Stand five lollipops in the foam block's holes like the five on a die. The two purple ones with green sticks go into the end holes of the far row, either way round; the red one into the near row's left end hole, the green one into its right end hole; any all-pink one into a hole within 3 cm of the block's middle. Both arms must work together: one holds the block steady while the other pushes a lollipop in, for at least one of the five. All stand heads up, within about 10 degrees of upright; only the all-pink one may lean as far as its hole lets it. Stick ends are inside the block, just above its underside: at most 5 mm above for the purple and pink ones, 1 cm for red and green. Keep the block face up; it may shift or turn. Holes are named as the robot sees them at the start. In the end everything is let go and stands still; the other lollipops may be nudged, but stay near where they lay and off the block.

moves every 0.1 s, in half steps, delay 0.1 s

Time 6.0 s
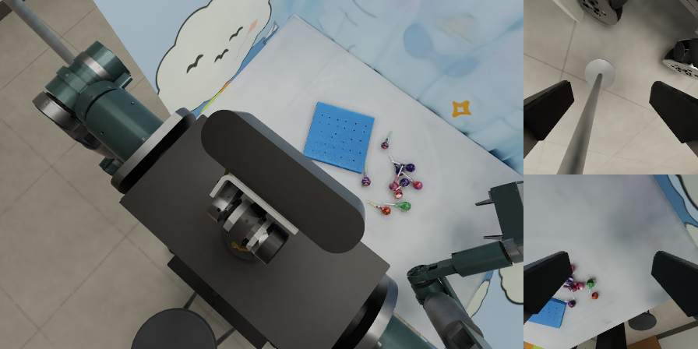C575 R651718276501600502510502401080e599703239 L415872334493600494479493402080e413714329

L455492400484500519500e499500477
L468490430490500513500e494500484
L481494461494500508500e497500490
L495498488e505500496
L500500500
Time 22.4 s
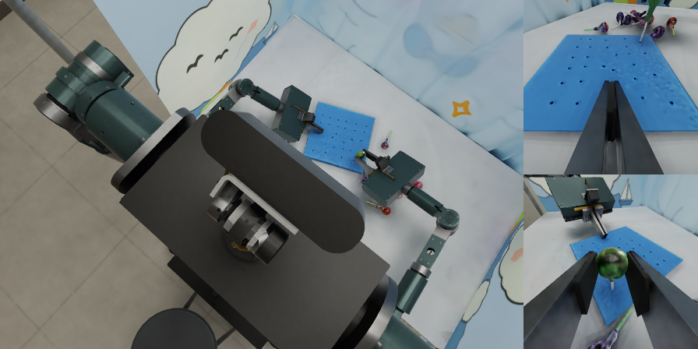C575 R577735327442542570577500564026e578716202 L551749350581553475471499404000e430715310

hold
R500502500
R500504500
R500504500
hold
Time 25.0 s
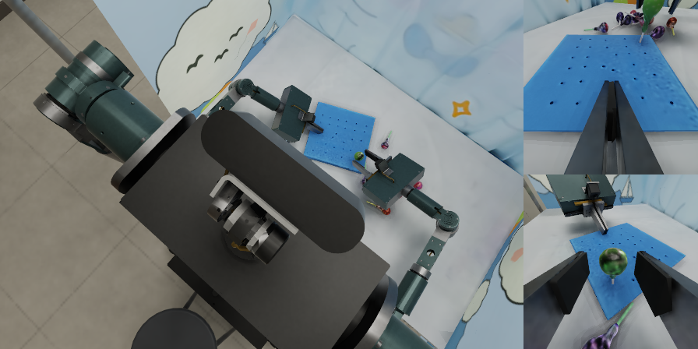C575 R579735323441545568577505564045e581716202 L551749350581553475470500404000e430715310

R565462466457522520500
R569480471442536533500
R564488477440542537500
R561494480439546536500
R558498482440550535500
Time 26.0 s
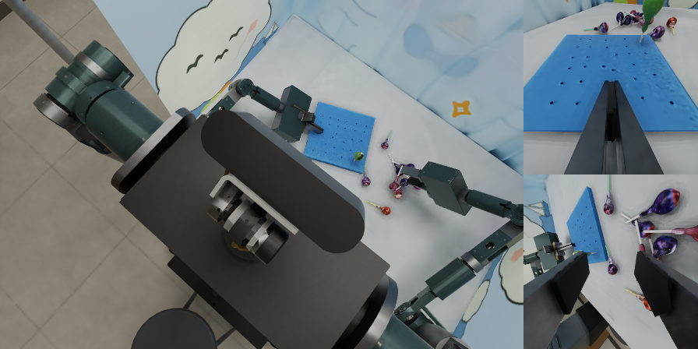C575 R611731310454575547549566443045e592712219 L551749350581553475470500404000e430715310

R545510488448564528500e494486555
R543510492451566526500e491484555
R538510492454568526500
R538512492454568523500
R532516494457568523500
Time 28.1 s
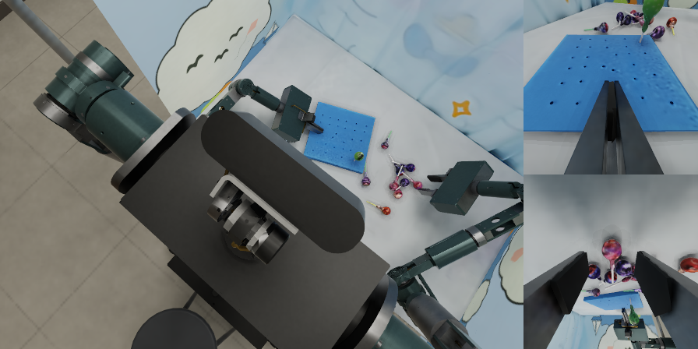C575 R628745305472593523437500423045e587706238 L551749350581553475470500404000e430715310

R492540506e503510479
R496530501
R497518500
R498508501500500500472
R497502500500500500472
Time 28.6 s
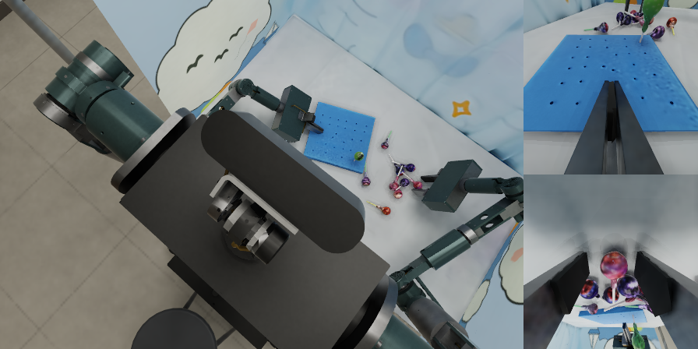C575 R627752306475595520437500422035e587708235 L551749350581553475470500404000e430715310

R500500500500500500491
R500500500500500500493
R500500500500500500493
R500500500500500500493
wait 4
R500484500500500500504
R500466500
R491448508510470497500
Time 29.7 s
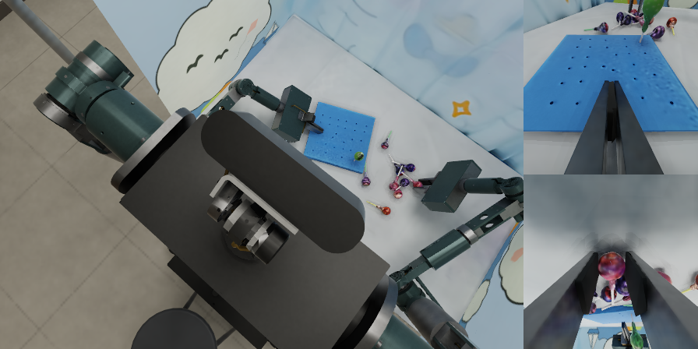C575 R626750306474595520438499422025e588707235 L551749350581553475470500404000e430715310

R480438514519442495500
R476448518525426495500
R471458522530414496500
R467466523534414497500
R464470522537416498500
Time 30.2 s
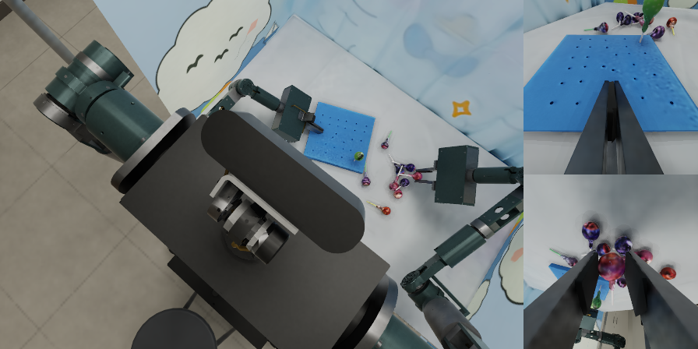C575 R619736311463591521497522402025e597705235 L551749350581553475470500404000e430715310

R464476522540416498500
R461478525543418498500
R459478526546420498500 L500502500
R458480528550420500500
R455484527552424500500
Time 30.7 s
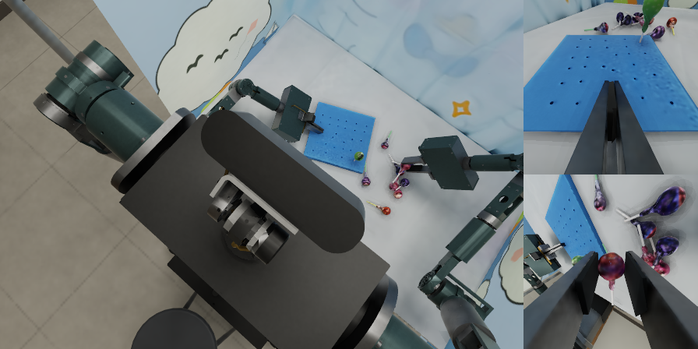C575 R606729319445581521568558456025e605701236 L551749350581553475471500404000e430715310

R452484527555426501500e504490515
R451486528558428501500e499490517
R449486532562430503500
R449488532565432503500
R447488534566436504500
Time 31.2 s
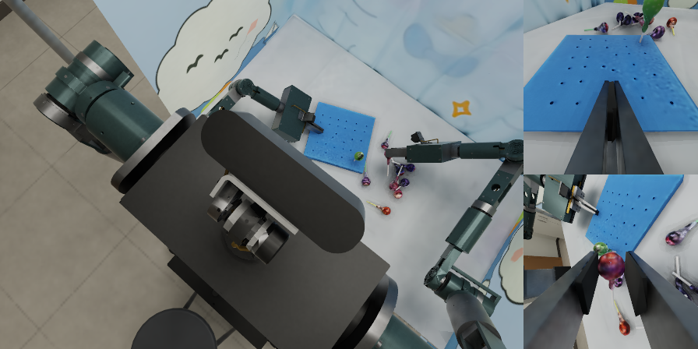C575 R592725328429567521567558546025e607698240 L551749350581553475471500404000e430715310

R445492534569440505500
R442494533570442506500
R440498535569450510500
R438500539568456513500
R445510534545472517500
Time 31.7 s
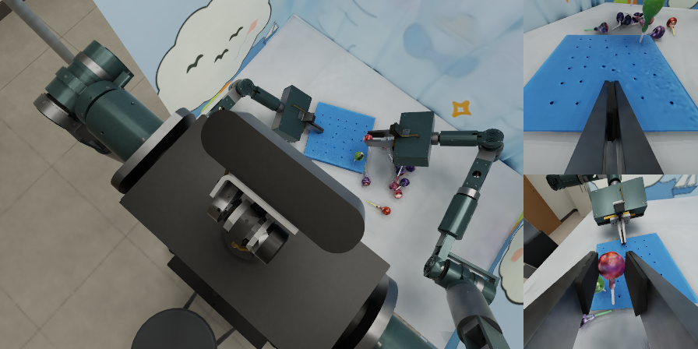C575 R576724337413547518524508597025e605695246 L551749350581553475471500404000e430715310

R452516530521486519500
R467524520510492512500
R481528511504498507500
R491522505
R498516501
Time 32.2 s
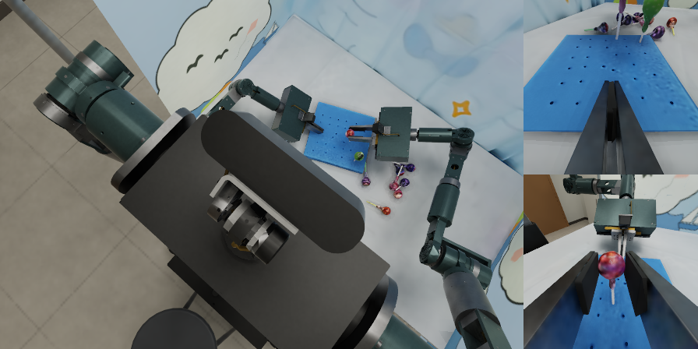C575 R568730342408536516517500598025e602691253 L551749350581553475471500404000e430715310

R501508502
hold
hold
hold
R500500500500500503500
R501500502499500508500
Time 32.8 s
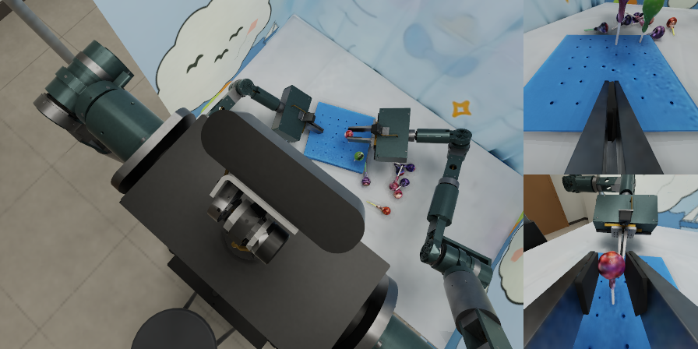C575 R568732342408535516517500598025e602690254 L551749350581553475471500404000e430715310

R501498502500500516500
R503496503500500518500
R504496502500500518500
R503494503501500520500
R503494503499500517500
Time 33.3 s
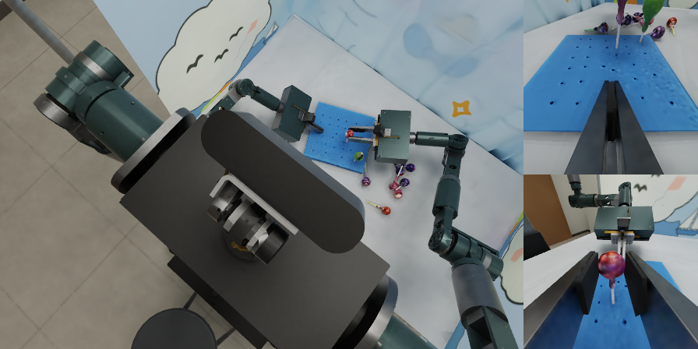C575 R569732342404521516517503598025e605682260 L551749350581553475471500404000e430715310

R502488506499500514500
R501492504502504509500
R500496506502498509500
R498496501501500504500
R498492504
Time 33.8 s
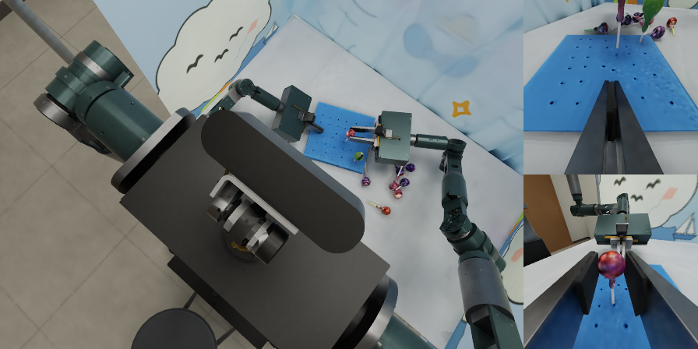C575 R570731343403515518519504598025e608675265 L551749350581553475471500404000e430715310

hold
hold
hold
hold
hold
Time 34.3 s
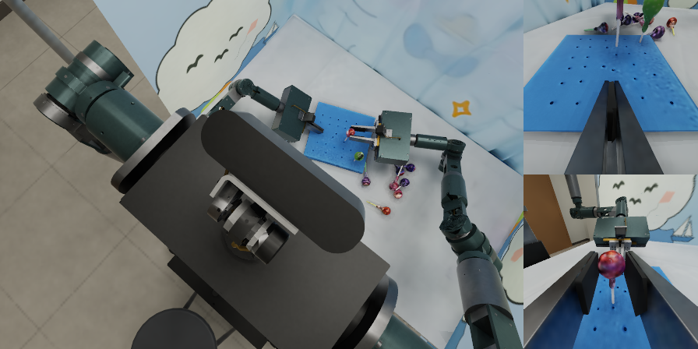C575 R570730343403513519519504598025e607675266 L551749350581553475471500404000e430715310

hold
hold
R500502500499502498500
hold
R499502498499504496500
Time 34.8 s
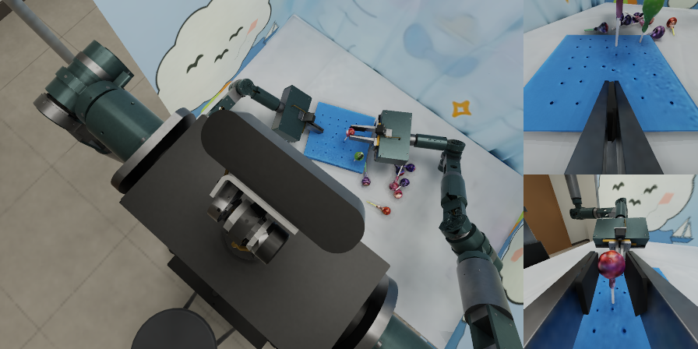C575 R569730343403513519519503598025e608673266 L551749350581553475471500404000e430715310

R497502500499508496500e556402526
R497504500498512494500e565382531
R508502494495510491500e544412518
R506504498498506494500
R504504499497504497500
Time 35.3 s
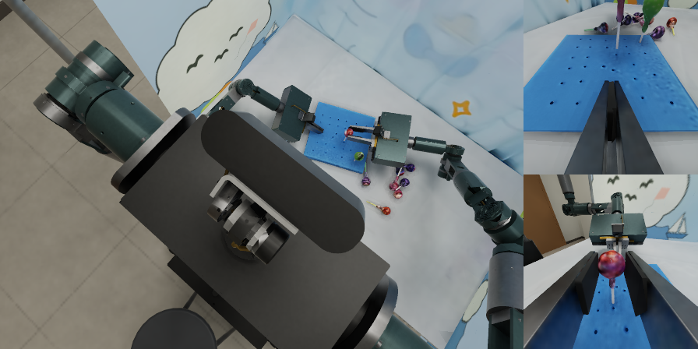C575 R568731343404517524525504597025e616658270 L551749350581553475471500404000e430715310

R503502500
R506502500
R506504500
R504504499
hold
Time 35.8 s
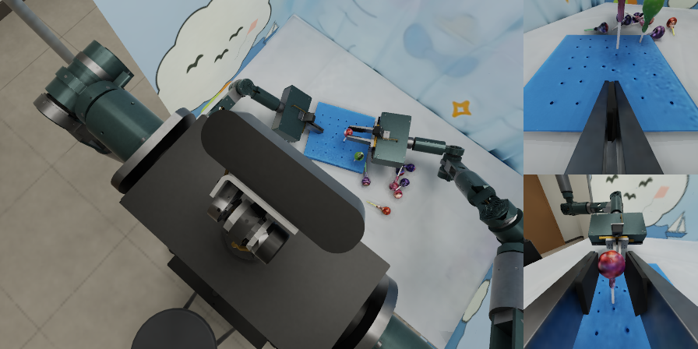C575 R568731343405518525526504596025e617656270 L551749350581553475471500404000e430715310

hold
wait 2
R500504500
R502506499
R502506499
R502506499
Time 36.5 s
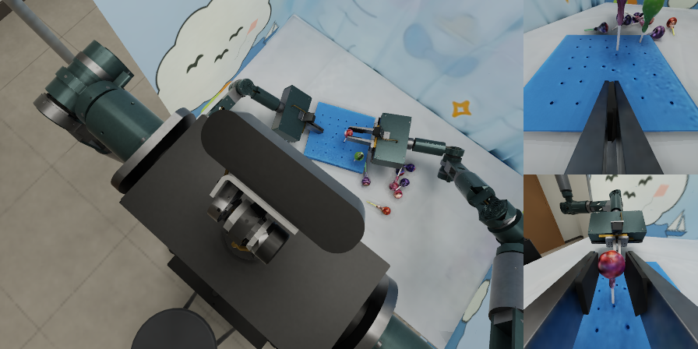C575 R569732343405518526527504596025e617656270 L551749350581553475471500404000e430715310

R502506499
R499506498
R499504498
R500502500
R498502501
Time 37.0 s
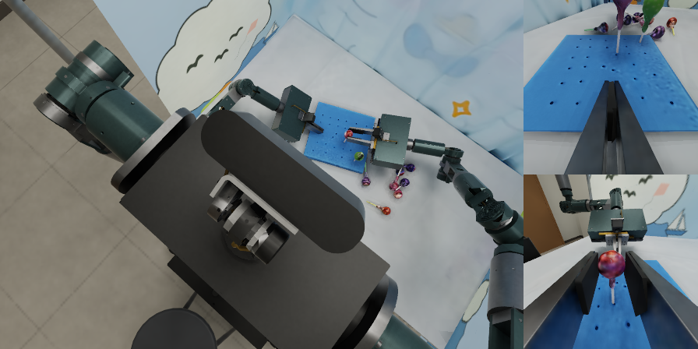C575 R569733343405518526527504596025e617658269 L551749350581553475471500404000e430715310

R496504501
R496504501
hold
R500504500
R500504500
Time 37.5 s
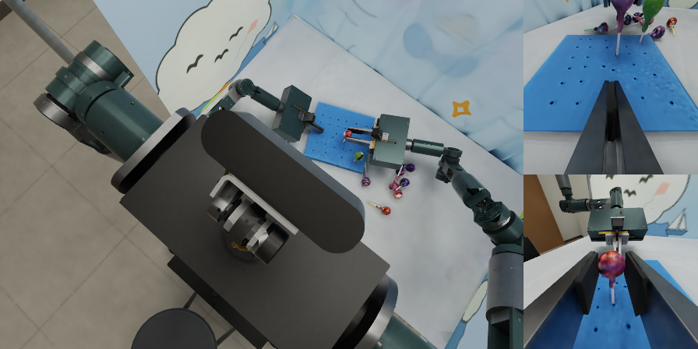C575 R568734343405518526527503596025e616659269 L551749350581553475471500404000e430715310

R499504498
R499504498
R499504498
R500504500
hold
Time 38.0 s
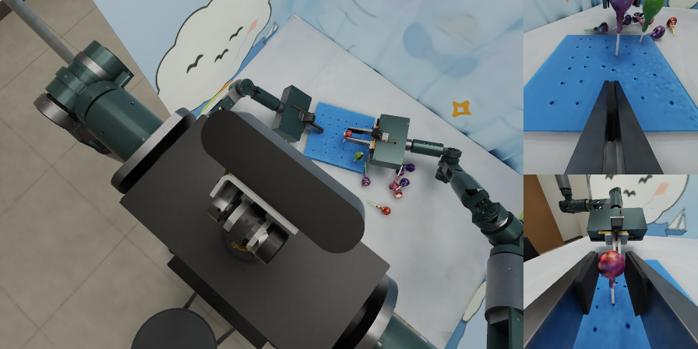C575 R568734343405517526527504596025e616660269 L551749350581553475471500404000e430715310

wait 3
R502500499
hold
R503500500
R504500499
R504500499
R504502499
R504502499
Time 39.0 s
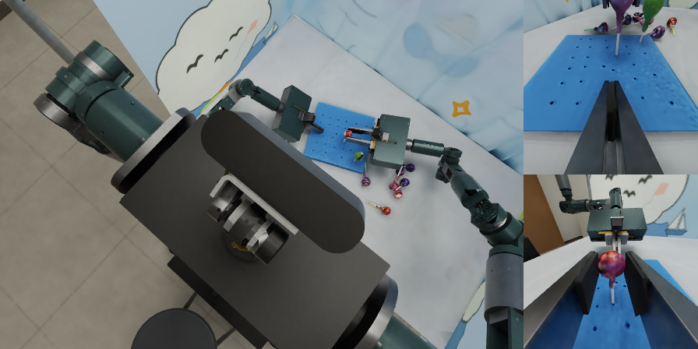C575 R569734343405517526527504596025e616660269 L551749350581553475471500404000e430715310

hold
hold
hold
hold
R500508500
R497514500
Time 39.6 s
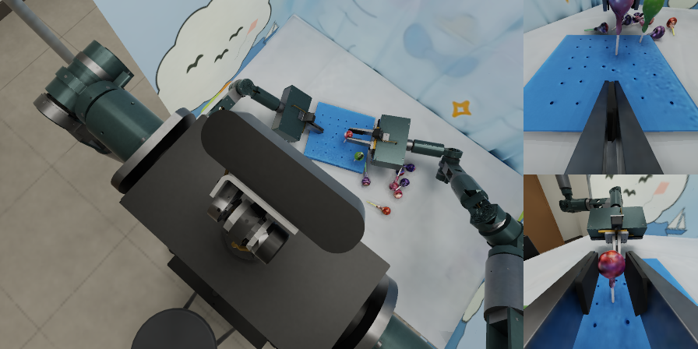C575 R569735343405517526527503596025e615662268 L551749350581553475471500404000e430715310

R497516500
R498512501
R500506500
hold
hold
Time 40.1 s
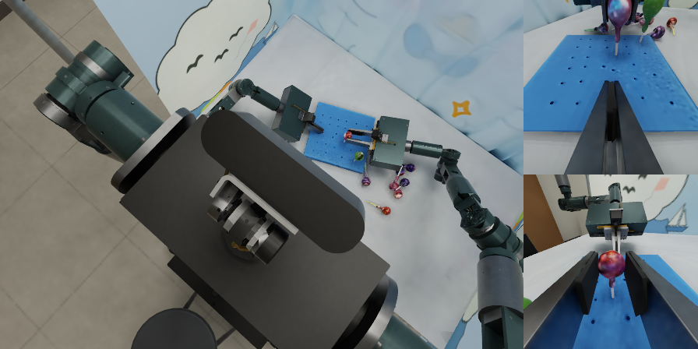C575 R569737343405517526527504596025e614666267 L551749350581553475471500404000e430715310

hold
R499500498500500500515
R499500498500500500515
hold
hold
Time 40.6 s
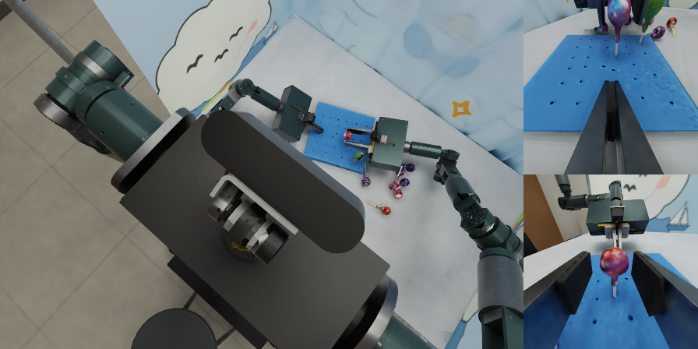C575 R569738342405518526527505596039e614665267 L551749350581553475471500404000e430715310

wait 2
R509490498
R517478496
R533460493
R543448490
R545448491500502500505
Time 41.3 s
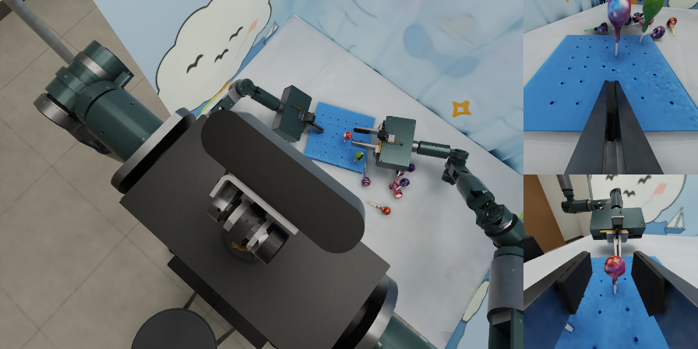C575 R574732341405518525527505596039e618658268 L551749350581553475471500404000e430715310

R538452492500502500505
R522474495
R507494499
hold
hold
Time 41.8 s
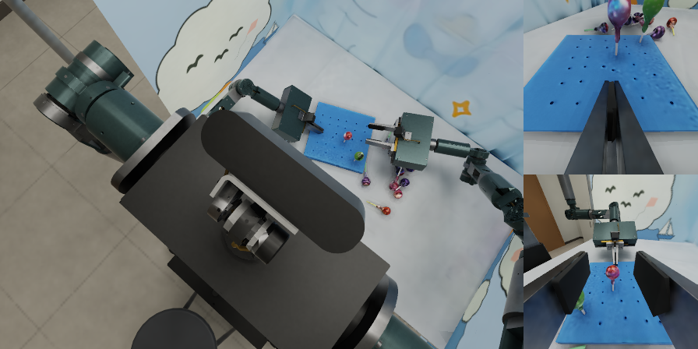C575 R580724340405517527528504596043e624649268 L551749350581553475471500404000e430715310

R503502500500498497500e498502501
R516512500502498493500e499506498
R530524498500498487500e500510497
R543534495499496480500e499512496
R557540494501492473500e499516496
R567544493501490467500e498520494
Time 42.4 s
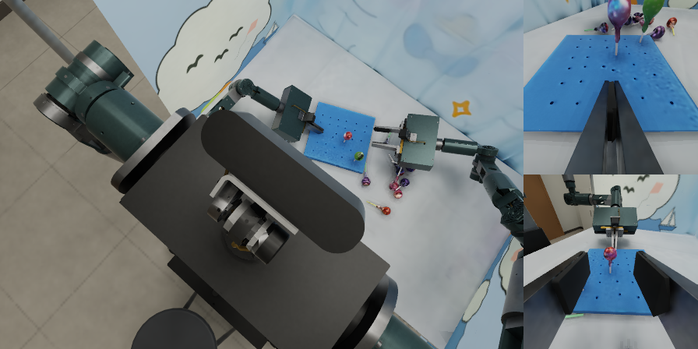C575 R588730339407529523524500597043e624651267 L551749350581553475471500404000e430715310

R576544494502490465500e498522491
R580542493501486460500e499524490
R581538494502484456500e498526488
R581530500504482455500e497526487
R579530491500476450500e501530486
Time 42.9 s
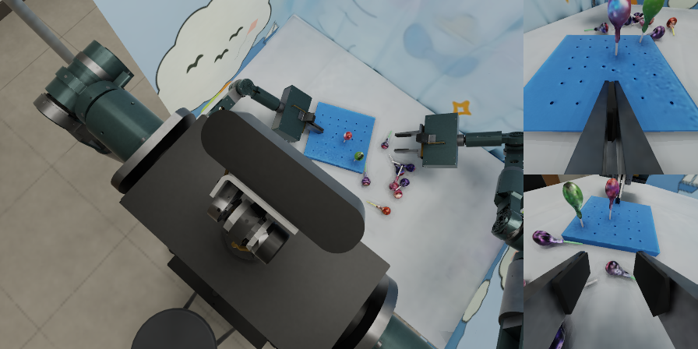C575 R609741338423562514510491599043e623658265 L551749350581553475471500404000e430715310

R568516500504476452500e500528487
R555508506505474454500e497534484
R542504506505470454500e493528488
R524492513508470457500e496528485
R510490512508468457500e497528481
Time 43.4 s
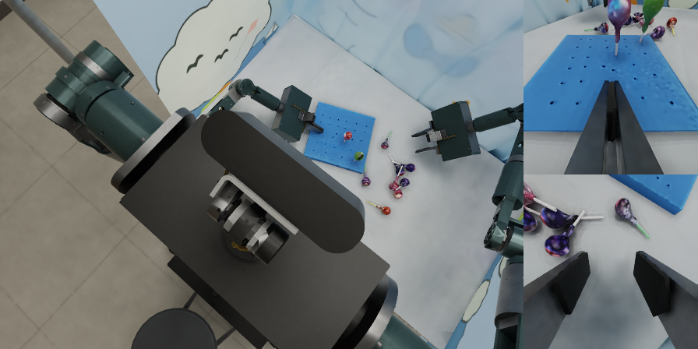C575 R625743339456590502479488597043e623665260 L551749350581553475471500404000e430715310

R495490509508468460500e499526483
R479488510509468464500e499524483
R467490507509466467500e499522483
R456490503508466469500e499522483
R449490498509470474500e499520483
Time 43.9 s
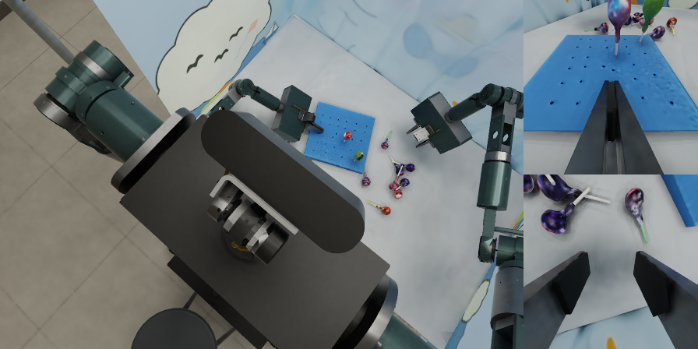C575 R620740342491600502447494584043e622672256 L551749350581553475471500404000e430715310

R446492495509472479500e500518484
R447494493507474484500e500514487
R451496492507478486500e501512489
R460498489507482489500e499510490
R469498492504488492500e499508493
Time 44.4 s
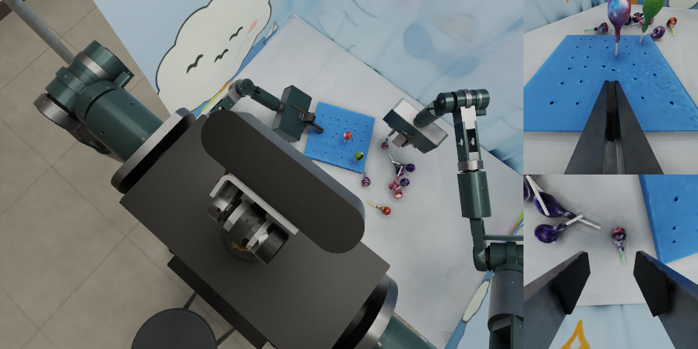C575 R607738340507599509427499568043e622676252 L551749350581553475471500404000e430715310

R483500496502494496500e499502498
R494500500e500502500
hold
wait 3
R500508500505500496500
R500514500509500492500
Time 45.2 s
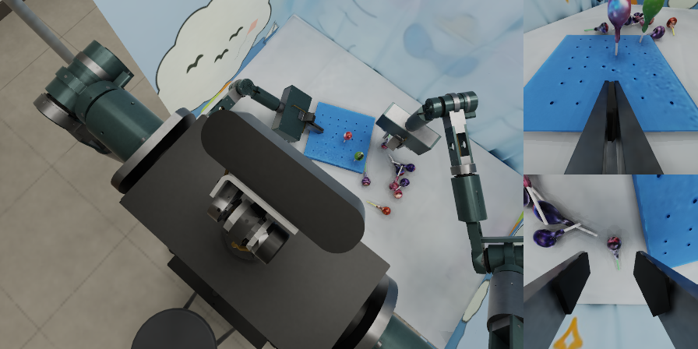C575 R604738339510599511424500565043e622678250 L551749350581553475471500404000e430715310

R496534498512500490500
R494552500515500487500
R496556498508500494500
R499552498
R500534500
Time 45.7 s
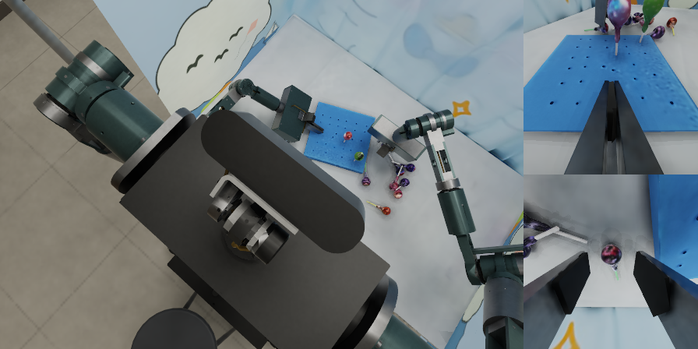C575 R604750340518596521424500565043e622684245 L551749350581553475471500404000e430715310

R500518500
R500508500499500498473
R500502500499500498473
R498500501500500500492
R500500500500500500494
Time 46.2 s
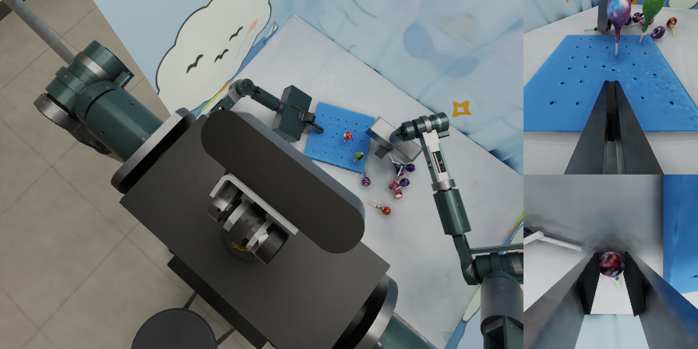C575 R603753340518596521424500566023e621684245 L551749350581553475471500404000e430715310

R500500500500500500494
R500500500500500500494
R500484500500500500505
R500468500
R486444509507518512500
R474426516513536525500
R462432524517550538500
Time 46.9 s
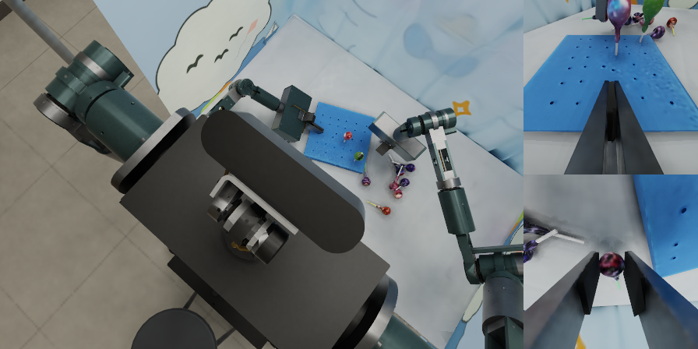C575 R601744341514596522431494572023e621684245 L551749350581553475471500404000e430715310

R452446527518558550500
R446458529514558557500
R445464531508558559500
R440468532503554560500
R438474532499552561500
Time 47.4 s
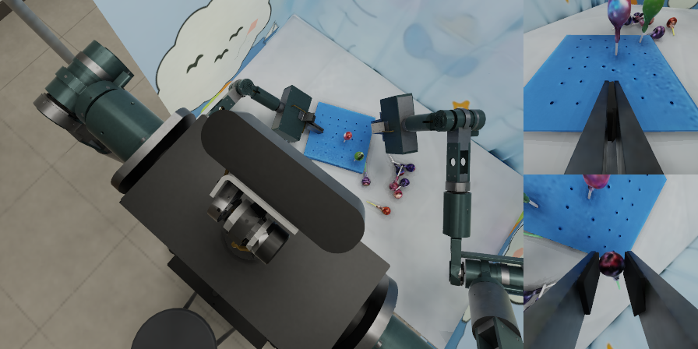C575 R587730349481592535491463593023e614691244 L551749350581553475471500404000e430715310

R436478533493548563500
R433480533492544565500
R433484535487540566500
R430488535484536568500
R433494535483528567500
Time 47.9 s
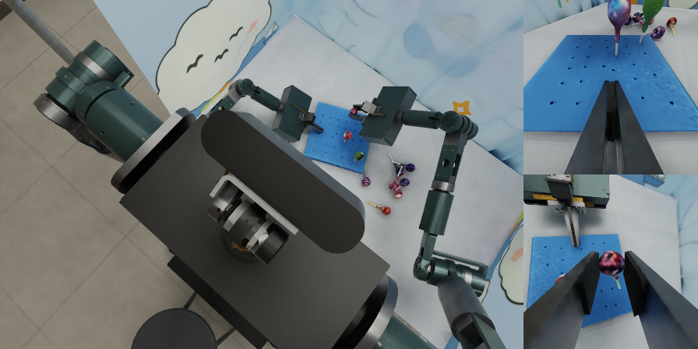C575 R569725358447572544549484586023e599697246 L551749350581553475471500404000e430715310

R433500533484518565500
R445508528493508550500
R454514523501500536500e487490516
R470524514502498521500e503490510
R485534507502496509500
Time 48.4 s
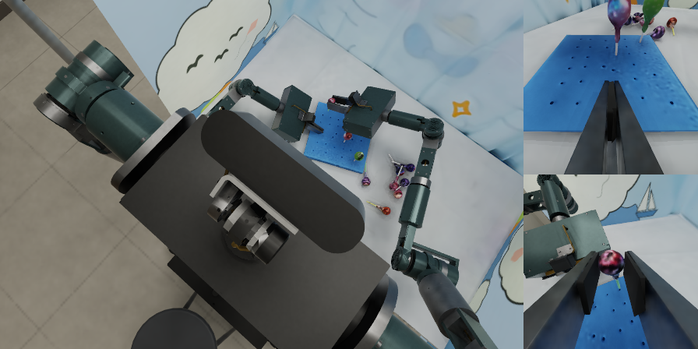C575 R554728366422543546557518580023e588697250 L551749350581553475471500404000e430715310

R493526504
R497516503
R498508501
Re510502494
Re510502494
